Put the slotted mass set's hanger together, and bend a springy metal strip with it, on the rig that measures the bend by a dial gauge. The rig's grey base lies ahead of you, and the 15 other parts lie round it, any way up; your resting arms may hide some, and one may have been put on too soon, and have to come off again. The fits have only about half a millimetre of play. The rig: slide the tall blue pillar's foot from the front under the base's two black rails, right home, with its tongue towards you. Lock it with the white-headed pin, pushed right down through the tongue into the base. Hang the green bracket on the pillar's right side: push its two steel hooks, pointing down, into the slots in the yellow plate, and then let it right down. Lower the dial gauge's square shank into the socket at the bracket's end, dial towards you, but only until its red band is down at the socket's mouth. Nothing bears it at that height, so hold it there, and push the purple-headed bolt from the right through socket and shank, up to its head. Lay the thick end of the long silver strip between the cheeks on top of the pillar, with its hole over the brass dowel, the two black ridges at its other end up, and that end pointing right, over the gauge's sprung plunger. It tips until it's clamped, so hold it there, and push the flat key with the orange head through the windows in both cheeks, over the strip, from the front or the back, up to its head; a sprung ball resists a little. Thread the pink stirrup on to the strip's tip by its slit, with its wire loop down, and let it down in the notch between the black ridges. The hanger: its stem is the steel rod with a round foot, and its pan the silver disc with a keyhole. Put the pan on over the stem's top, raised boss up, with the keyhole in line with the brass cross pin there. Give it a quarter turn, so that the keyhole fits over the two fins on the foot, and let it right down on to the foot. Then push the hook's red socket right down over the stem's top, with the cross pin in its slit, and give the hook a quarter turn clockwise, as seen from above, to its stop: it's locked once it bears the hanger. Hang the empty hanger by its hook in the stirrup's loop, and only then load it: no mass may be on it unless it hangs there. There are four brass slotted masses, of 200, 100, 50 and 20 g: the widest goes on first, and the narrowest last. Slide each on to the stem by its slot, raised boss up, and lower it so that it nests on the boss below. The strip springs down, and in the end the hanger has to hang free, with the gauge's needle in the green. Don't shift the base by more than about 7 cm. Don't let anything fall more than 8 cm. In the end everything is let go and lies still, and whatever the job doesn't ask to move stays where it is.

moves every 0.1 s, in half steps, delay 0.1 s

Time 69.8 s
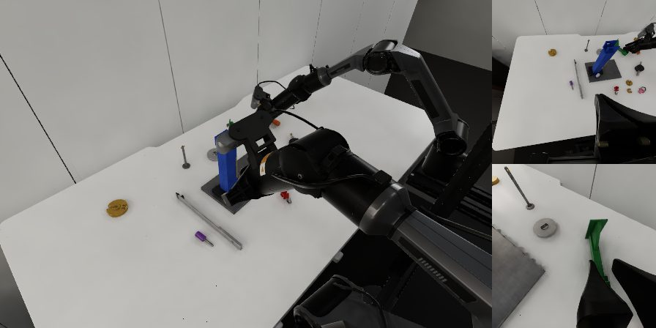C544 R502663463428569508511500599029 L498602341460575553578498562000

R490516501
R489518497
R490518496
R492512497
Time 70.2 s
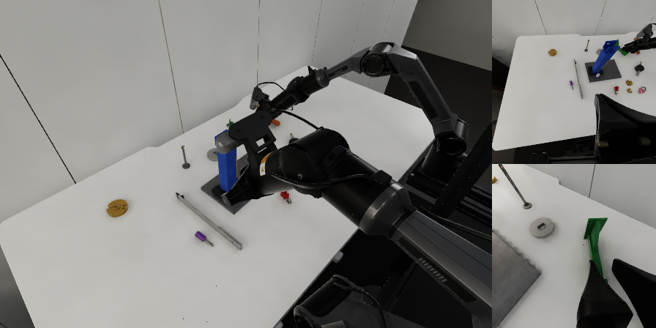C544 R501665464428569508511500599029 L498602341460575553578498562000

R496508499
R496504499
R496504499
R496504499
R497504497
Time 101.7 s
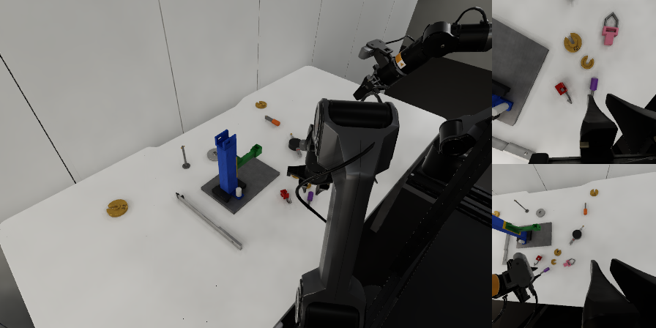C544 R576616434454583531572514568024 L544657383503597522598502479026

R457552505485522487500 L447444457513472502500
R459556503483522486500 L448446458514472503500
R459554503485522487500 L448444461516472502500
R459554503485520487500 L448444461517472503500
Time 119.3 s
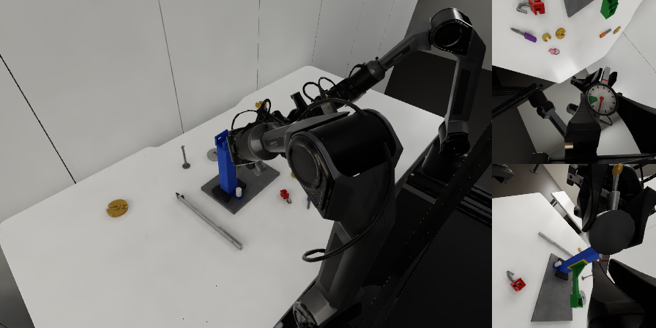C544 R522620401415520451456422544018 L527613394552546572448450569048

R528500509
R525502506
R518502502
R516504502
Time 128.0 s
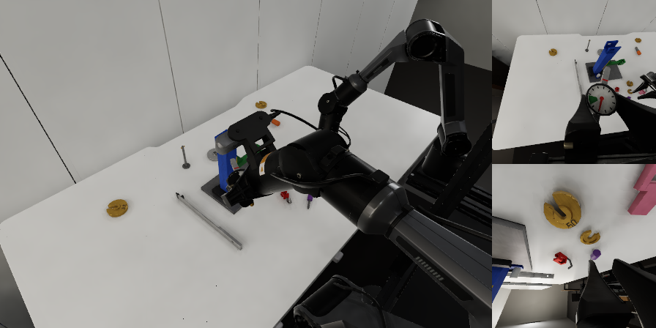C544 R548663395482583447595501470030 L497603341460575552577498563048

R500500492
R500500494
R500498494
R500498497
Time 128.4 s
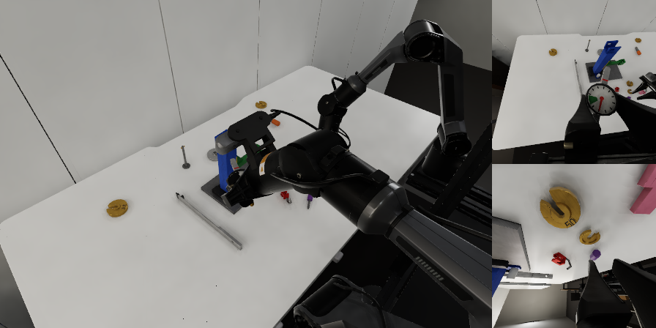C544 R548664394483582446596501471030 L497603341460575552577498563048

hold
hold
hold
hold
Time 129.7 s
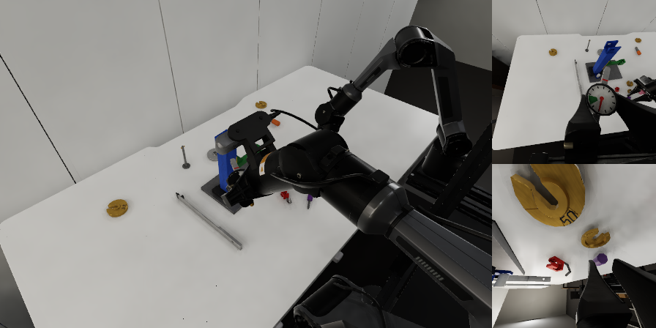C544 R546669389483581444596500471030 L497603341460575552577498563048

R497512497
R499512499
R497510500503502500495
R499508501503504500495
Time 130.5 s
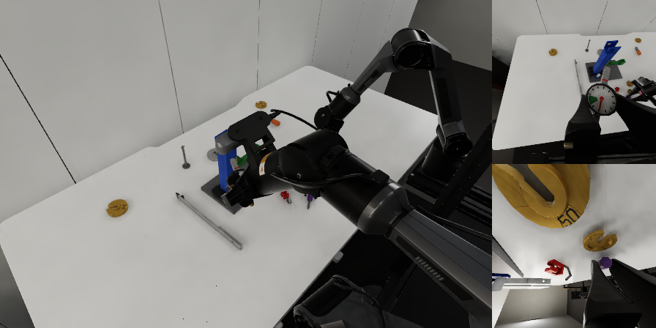C544 R546670388482581444596501470020 L497603341460575552577498563048

R503504503503500500493
R503504500501500499495
R506502500500500497494
R506502500500500497495
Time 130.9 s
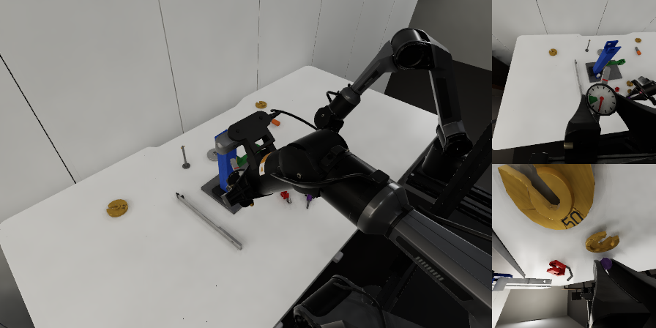C544 R545671388482582445595501470014 L497603341460575552577498563048

R504502499500500500486
R504502499500500500486
R504502499501500499487
R504502499
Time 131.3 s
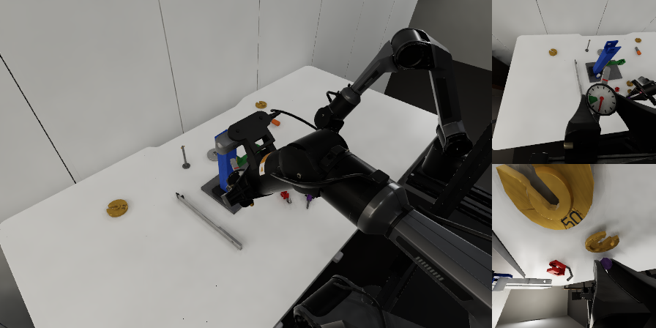C544 R545671388481582445595501470014 L497603341460575552577498563048

R503502500
hold
hold
R503480500 L500476500
R504460499 L501452501
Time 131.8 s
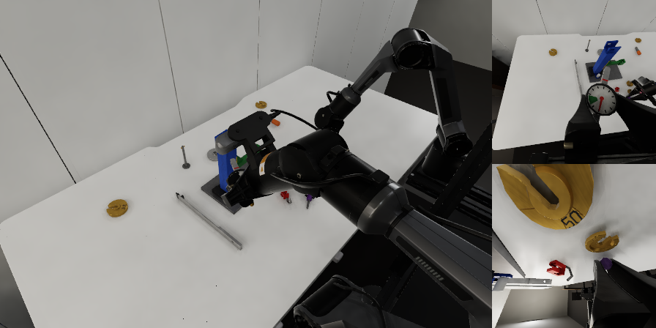C544 R546671388482582446595501470014 L497602341460575552577498563048

R488446522496506501490 L503454511494510506490
R469438546493512504490 L504470521488518511490
R464444552491512505490 L504486521488518514490
R454452564493516507490 L502502526486518514490
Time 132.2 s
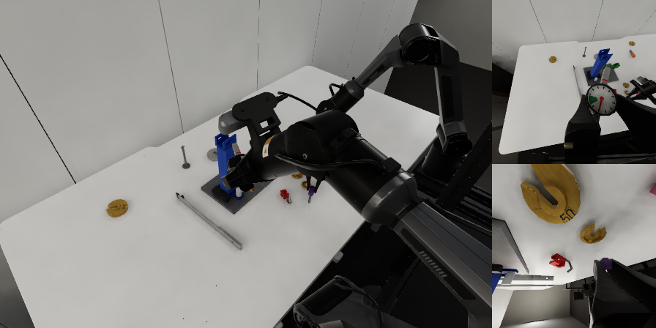C544 R545664393481581445594499465014 L498595344459573555582503557048

R448460570493518510490 L499510528484520515490
R448464573493520510490 L499512531486520517490
R448468575491520508490 L499510534487522518490
R449470577490520507490 L499510537488522520490
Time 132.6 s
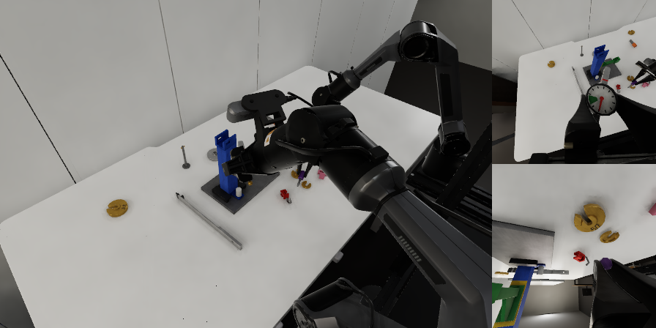C544 R538660404472579446590501456014 L499596347458573554587515547048

R450472575490520507490 L501512535488522520490
R450472578490520507490 L501514535487522521490
R452470580490520507490 L501518535485522520490
R453470576490520507490 L499518534487522518490
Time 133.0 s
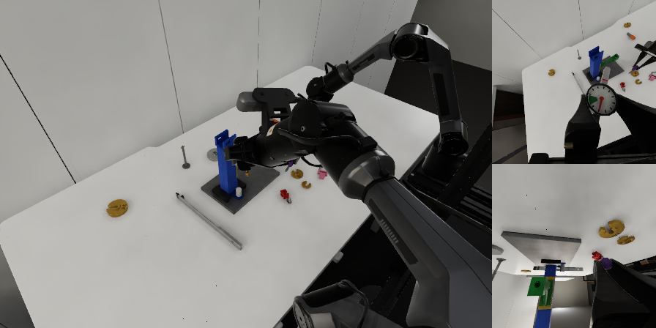C544 R532658416465576446584501446014 L499598353457571555590528534048

R453468578490520507490 L501520535485522520490
R452468580490520507490 L502520537484526521490
R456468570491518508490 L501518533485522520490
R458470557491516508490 L502520537484526521490
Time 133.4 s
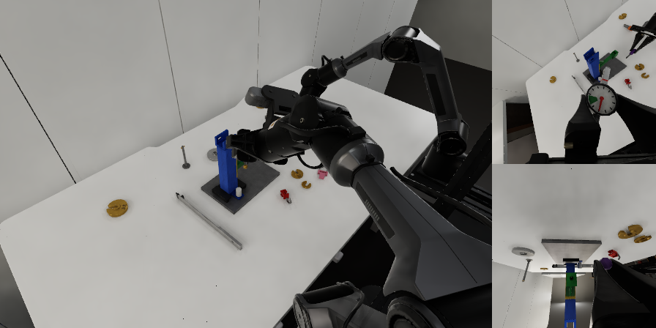C544 R525656428458574448578500437014 L500601358457571555590539519048

R458472549491514508490 L503522541483528525490
R461474523493510507490 L505522548482532528490
R465478504494506506490 L503522550481534529490
R472480494497502506490 L505520551481534529490
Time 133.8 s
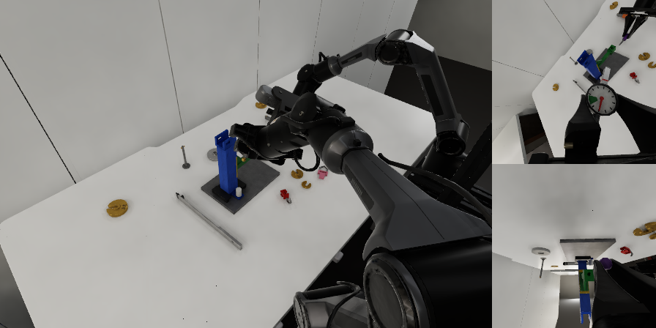C544 R521655432454572448574499433014 L500604365456570556585553501048

R472480491 L505518551481534529490
R477482497 L503516552482534531490
R480482505500502506490 L503516552482534531490
R484482510500504506490 L503516552482534531490
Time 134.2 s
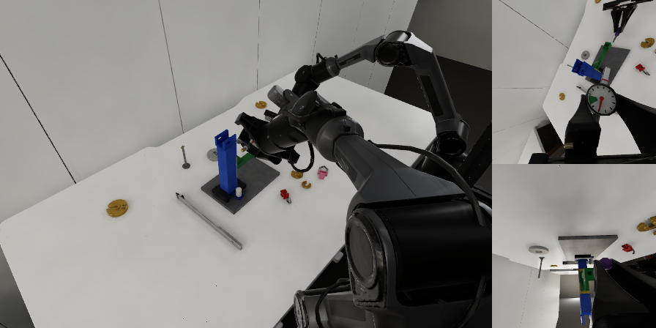C544 R520655430455572447575499434014 L501608372456569558574564479048

R484482510500504506490 L503516552484534529490
R484482510500502506490 L505516551484536529490
R484482510500502506490 L506516552482536531490
R489484508 L506516552482534531490
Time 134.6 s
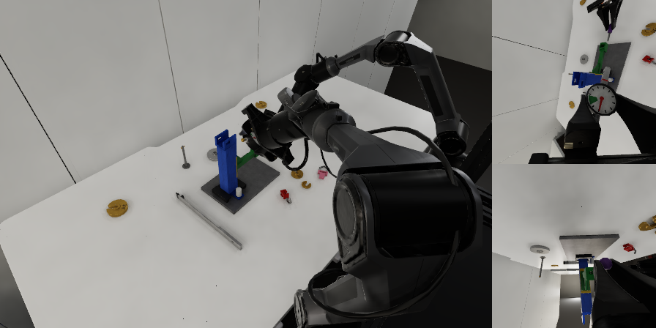C544 R518654431453572448574500433014 L502611380457567560556572460048

R494490503 L505518554482534531490
R499496501 L503518552481534529490
L505518551481534529490
L505518551482534531490
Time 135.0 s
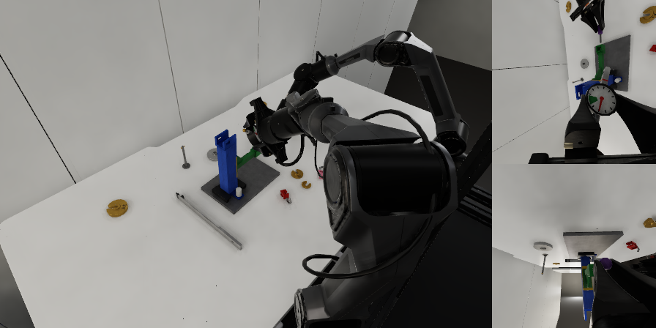C544 R517653431452571448574501433014 L502614388458567562535575443048

L505518551482534531490
L505518551482534531490
L505518551482534531490
L503518550482534531490
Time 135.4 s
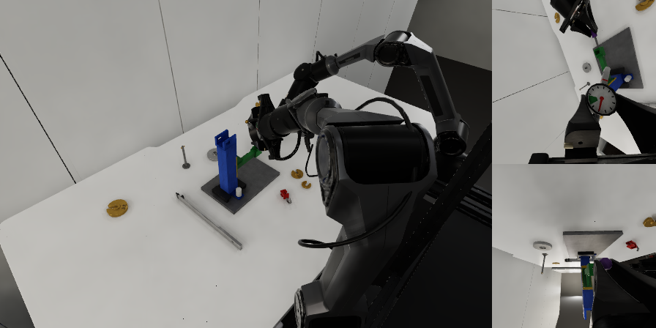C544 R517652431452571448574500433014 L503617396460566564510572432048

L503518550482534531490
L503518550482534531490
L505520551482534531490
L505520551481534532490
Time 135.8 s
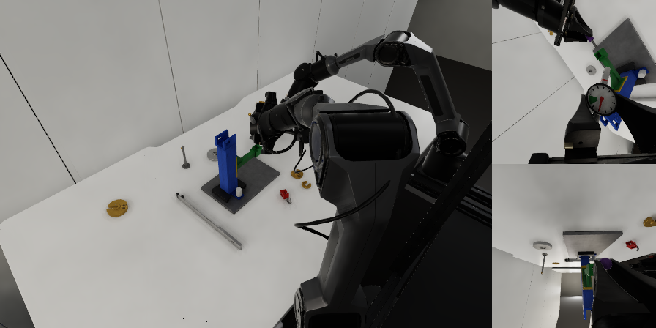C544 R517652431452571448574500433014 L504619404462565565485566426048

L505520551481534532490
L505520548482532531490
L505520548482532531490
L505520548482534531490
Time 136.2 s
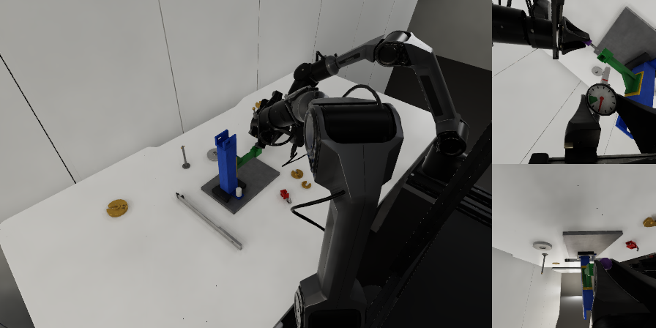C544 R517653431452571448574500433014 L505622412464566566461554425048

L503518547482532531490
L501514533487522521490
L500518523490516515490
L501522518491512511490
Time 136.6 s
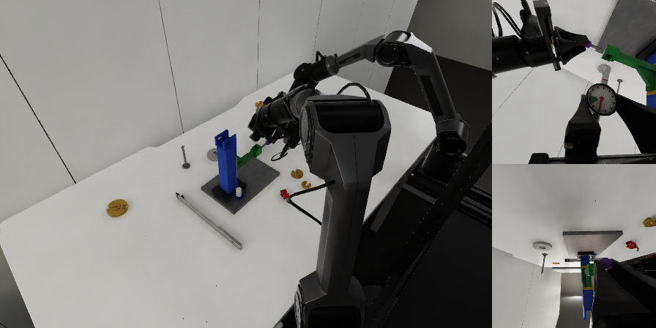C544 R517653431452571448574500433014 L505624418466566567443542429048

L500524517493510510490
L498522516493508510490
L497514511496506507490
L496514507497502506490
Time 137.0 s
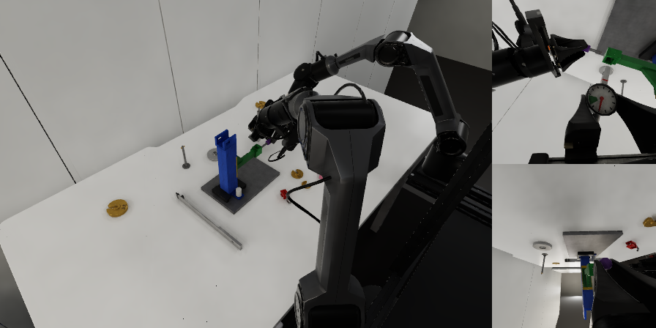C544 R517653431452571448574500433014 L506628420467567567438538431048

L496516504
L494520503
L496520501
L497518500
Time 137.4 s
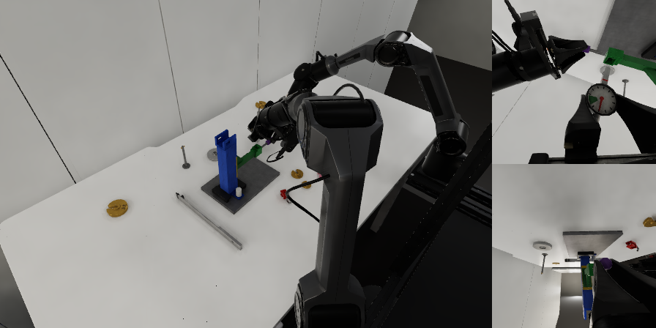C544 R517653431452571448574500433014 L506629421467566567437537432048

L497514497
L497512497
L497512497
L496512496
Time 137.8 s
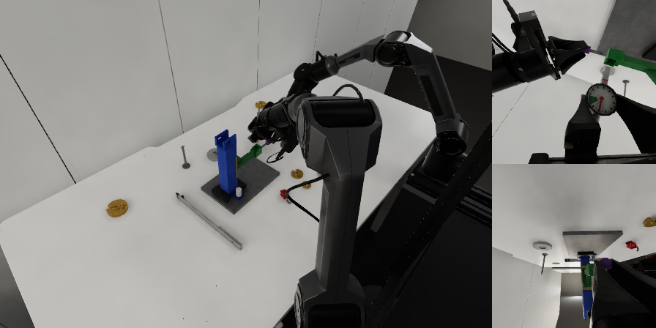C544 R517653431452571448574500433014 L506630421467566567437537432048

L497510497
L497506497
L497502497
hold
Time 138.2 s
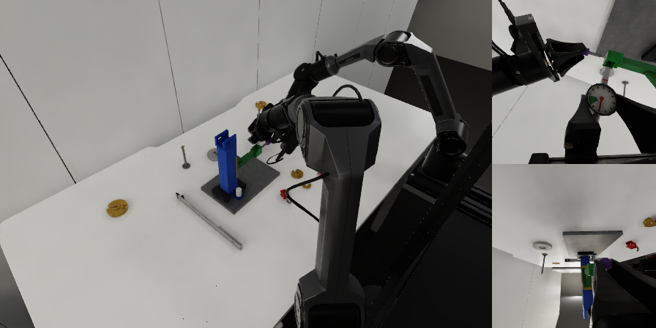C544 R517653431452571448574500433014 L506631421467567567437537432048

hold
R499500499 L499504499
R497502497500500503490 L500506497
L499510496
L499510496
L500510497
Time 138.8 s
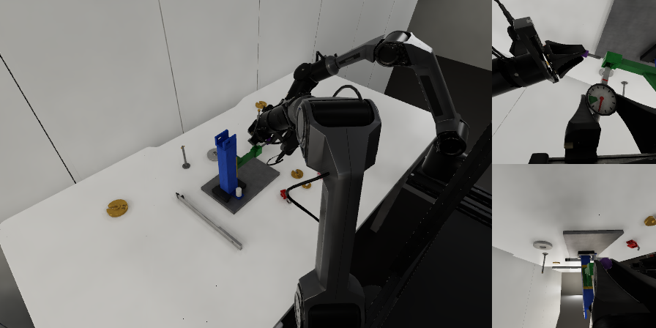C544 R517652431452570448574500432014 L505632420466567566437536431048

R500504500 L500506500
R501504499 L501506501
R503504500 L501506501
L501506501
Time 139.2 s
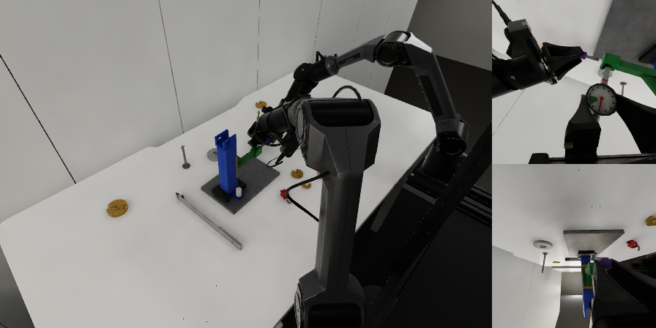C544 R517652430451570448574501433014 L505633420466567566437536431048

L500506500
L501506501
L501506501
L501508501
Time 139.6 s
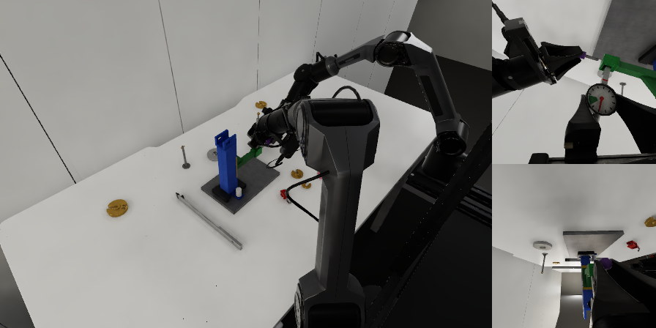C544 R517653430452570448574501433014 L505634420465567566437536431048

L501510501
L500514500
L500516500
L499514499
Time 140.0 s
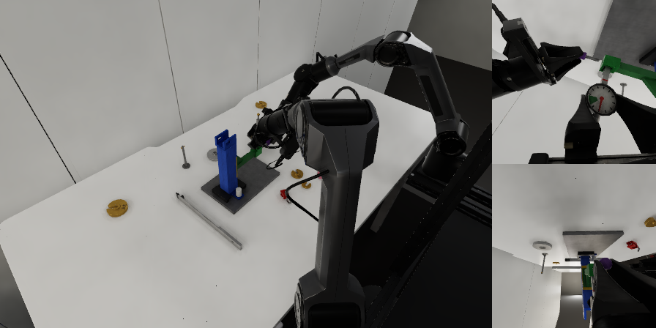C544 R517653430452570448574501433014 L505635420466566567437536431048

L499508499
L499504499
hold
hold
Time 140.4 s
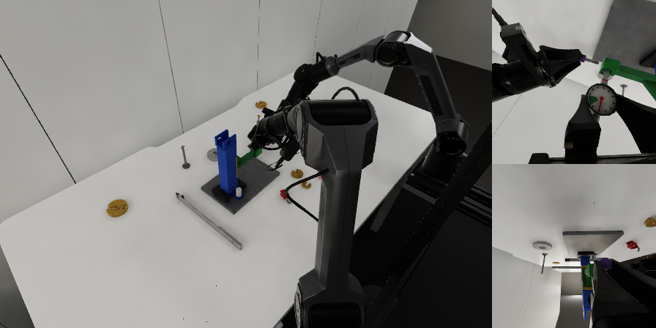C544 R517653430452570448574501433014 L505636420466566567437536431048

hold
L497508500
L497514500
L497516500
L497518500
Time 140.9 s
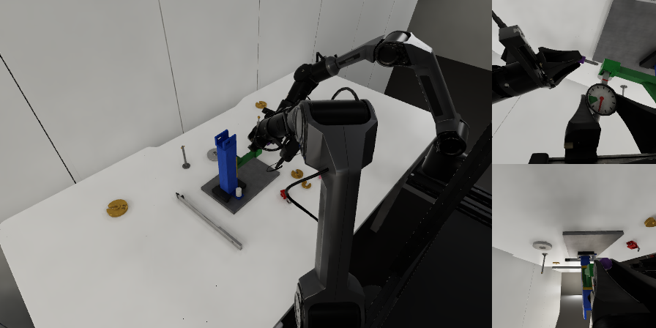C544 R517653430452570448574501433014 L506638420466567566437536431048

L499518501
L499516501
L497510500
L499504501
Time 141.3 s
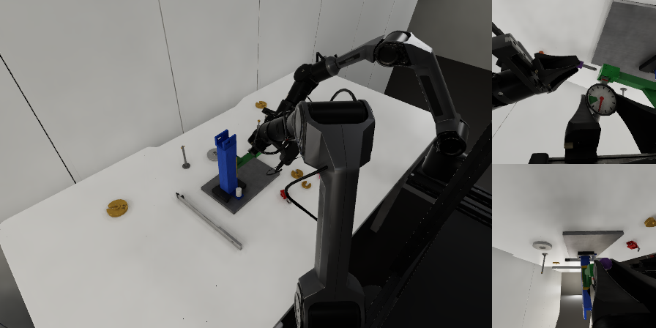C544 R517653430452570448574501433014 L506640420467567566437536432048

hold
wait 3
R500498497 L499500501
R500498494500502500490 L499502501
R500498497
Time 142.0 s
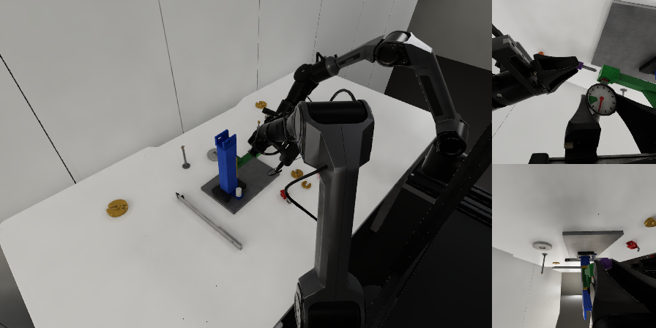C544 R518653430452570448574500432014 L506641420467567566437536432048

R499496499
R499496499
R499496499
R497496497
R497496497
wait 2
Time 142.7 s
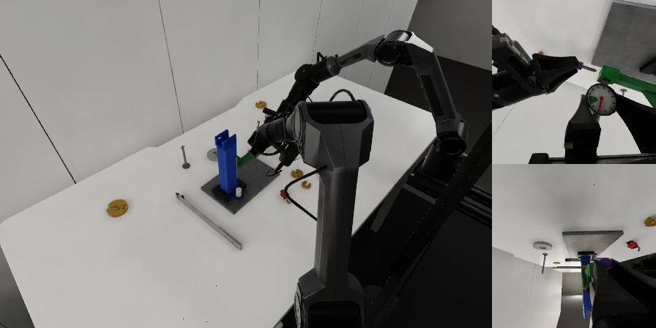C544 R517653430451570448573501432014 L505641420467567566437536432048

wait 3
R499500499 L500498500
R497502497 L500496500
R496502496 L500496500
R496500496 L500496500
R497502497 L500496500
R497502497 L500496500
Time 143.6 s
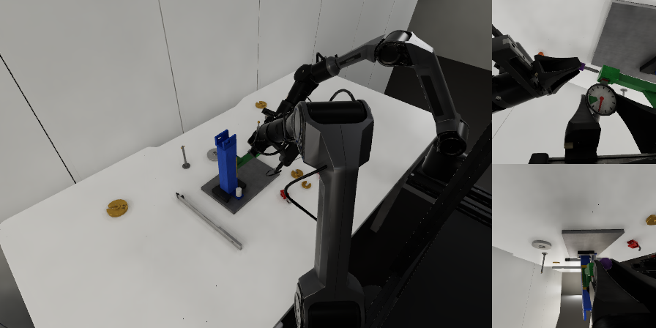C544 R517653429451570448573501432014 L506641420467567566436536432048

R497502497 L500496500
R496502499 L499496501
R497502497 L499496501
R497502497 L499494501
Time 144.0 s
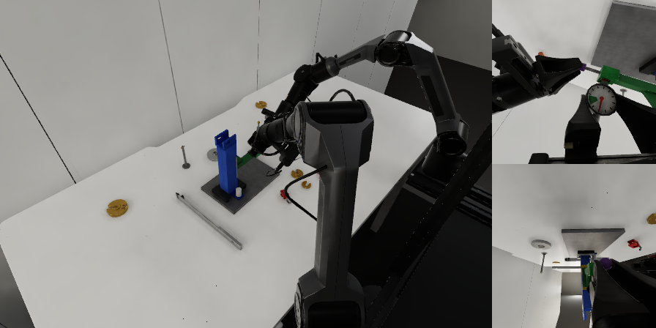C544 R516653429451570448573501432014 L506641420467567566437536432048

R496502499 L499494501
R496502499 L499496501
R493502496 L499496501
R492502494 L500496500
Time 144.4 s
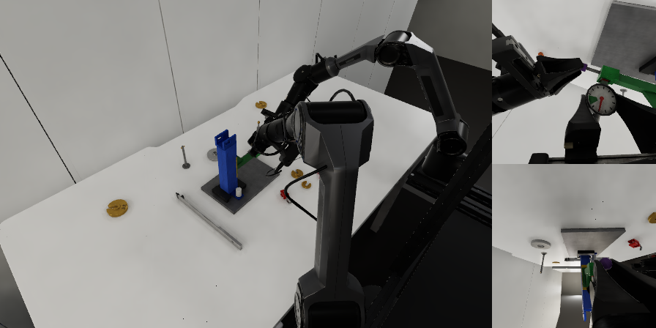C544 R516653428451570448573501432014 L506641420467567566437536432048

R489500491
R487500490
R492500491
R494502494
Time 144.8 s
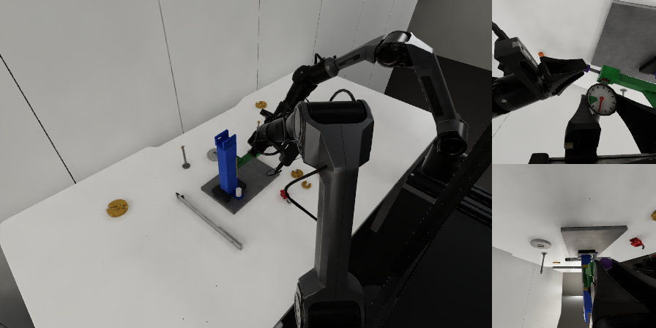C544 R515652427451571449573501431014 L506641420467567566437536432048

R497502497
R497502497
R497502497
R497502497
R497502497
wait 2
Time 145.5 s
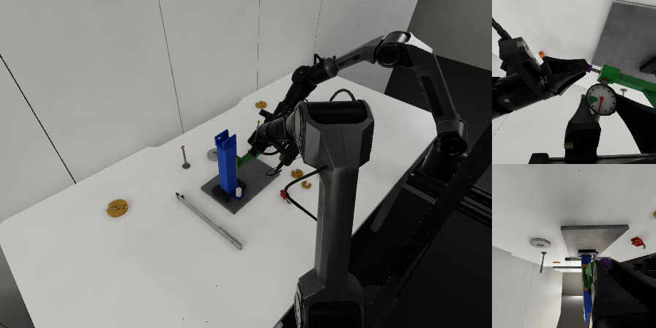C544 R514652427451570449573501431014 L506641420467567567437537432048

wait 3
R496502496
R490500490
R488500487
R486500486
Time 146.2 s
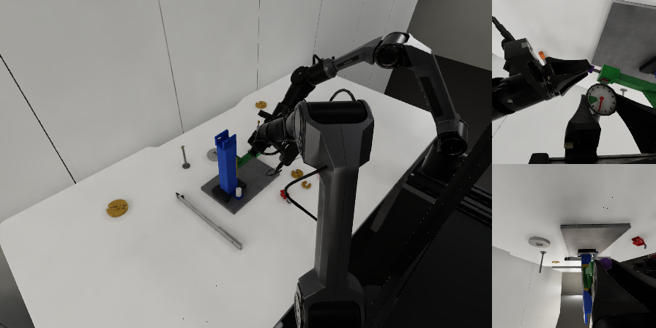C544 R513652425451570448574501432014 L506641420467567566437537432048

R487500490
R486500488
R486500488
R487500490
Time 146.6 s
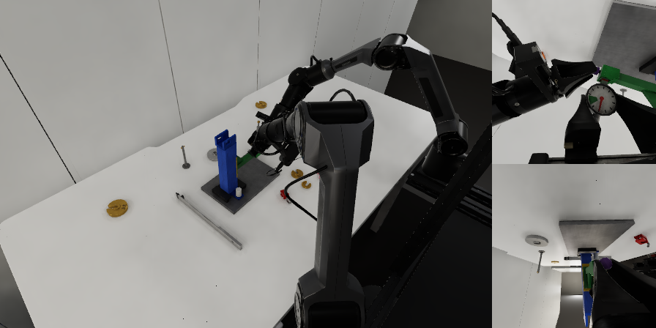C544 R511652423451570448574501432014 L506641420467567566437537432048

R492500494
R494500494
R494500494
R494500494
R494500494
R494500494
R494500494
R496500493
R496500493
R496500493
R496500493
R496500493
R496500493
R499500496500500500504 L500500500500500500504
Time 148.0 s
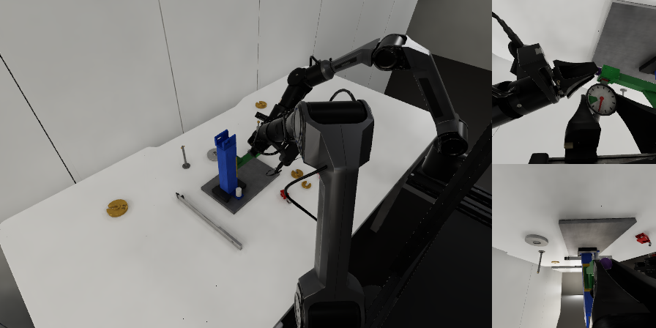C544 R511652423451570448573500432014 L505641420467567566437537432048

R500500500
R500500500500500500508 L500500500500500500508
hold
R500500500500500500514 L501500499500500500514
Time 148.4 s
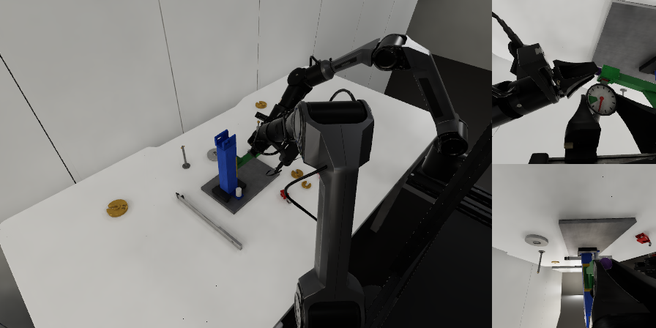C544 R511652423451570448573500432015 L505641420467567566437537432048

hold
R503498503500500500496 L501500499500500500496
R507500513499502499490 L501502499500500500489
R508500514 L500502497
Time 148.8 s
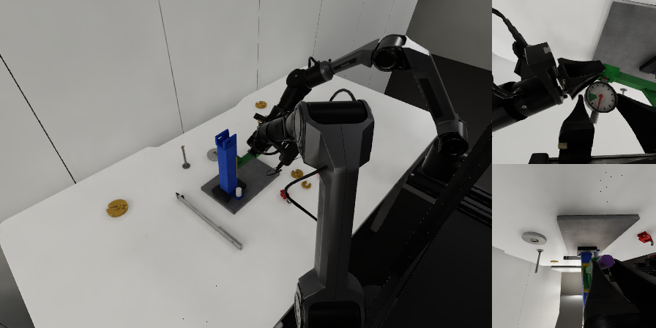C544 R510652422451570448574501432018 L505640420467567567437537432051

R508500511
R508500509499500499507 L500502497500500500507
R506500503499500499507 L501500499500500500507
R513490507 L509490489
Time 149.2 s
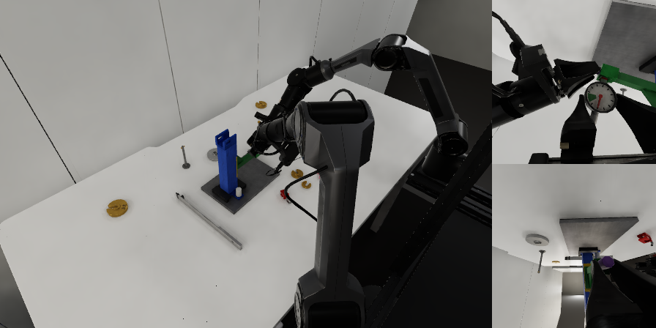C544 R511652424451570448573501431024 L505640420467567567437537432057

R520480515 L513480479
R525472520 L518474472
R529466522 L519474471
R524476513 L515484480
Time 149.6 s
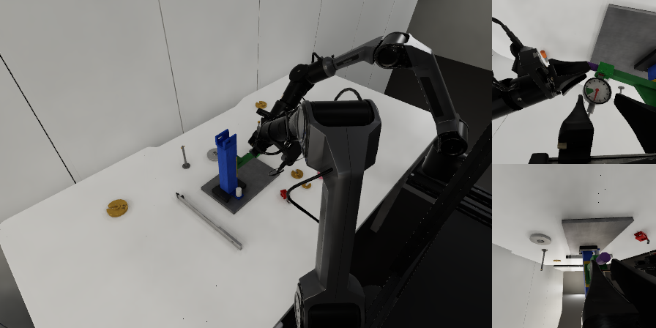C544 R513649427450569448572501431024 L507636416466566567437537432057

R517490503 L510494490
R511498497 L507502496
R510502496 L506504497
R510500496 L504502499
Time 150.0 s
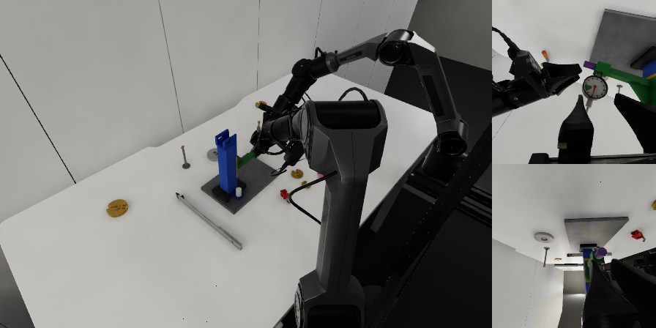C544 R514647428450569448572501431024 L508635415466566567436537432057

R510500496
R509500495
R506500497
hold
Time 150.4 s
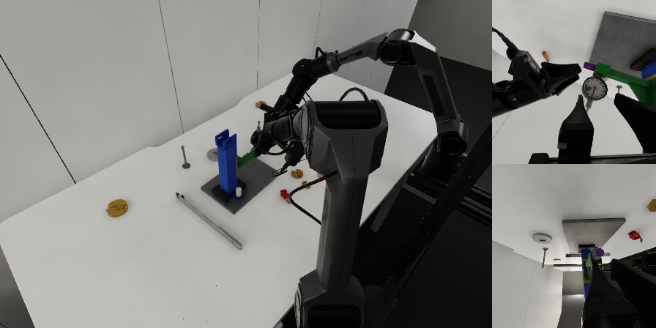C544 R515647428451570448573500431024 L508635415467566567437537432057

hold
hold
R505504514511490500511 L509484483
R509508527524478502511 L516470468
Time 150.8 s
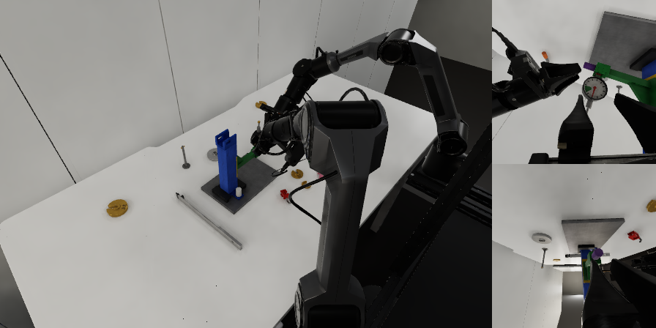C544 R515648428452571448573500432029 L508635414467566567437537432057

R511508540532472502506 L516462451503492492500
R509510547537468504500 L512460444507482485500
R512516547537468501500 L501472446512472478500
R512520547537466501500 L494480453515468472500
